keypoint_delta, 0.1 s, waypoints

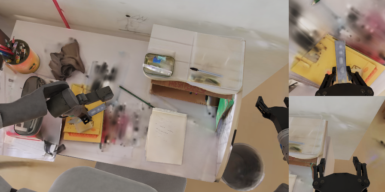R 391 863 215, 4 58 82, 100 -1 -4, 72. L -213 1078 216, 11 99 7, 48 1 -88, 26. Camera 1105, 0 97 26, 100 0 0

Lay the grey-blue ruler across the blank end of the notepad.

L500501499496500506505500490
